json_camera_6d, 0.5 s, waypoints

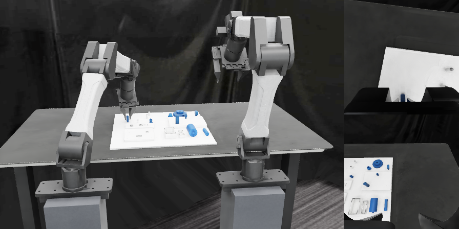R 204 -126 1226, -5 42 91, 100 -4 7, 73. L -189 12 1442, -14 64 76, 97 -7 24, 16. Camera 496, 0 -95 -32
{"right": {"position": [0.204, -0.126, 1.226], "rotation": [-0.062, -0.908, 0.415, 0.997, -0.036, 0.069], "gripper": 0.073}, "left": {"position": [-0.189, 0.012, 1.442], "rotation": [-0.206, -0.766, 0.608, 0.969, -0.072, 0.238], "gripper": 0.016}}

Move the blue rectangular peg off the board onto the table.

{"right": {"position": [0.204, -0.126, 1.226], "rotation": [-0.062, -0.907, 0.416, 0.997, -0.036, 0.069], "gripper": 0.073}, "left": {"position": [-0.193, -0.024, 1.439], "rotation": [-0.199, -0.828, 0.525, 0.969, -0.087, 0.231], "gripper": 0.000}}
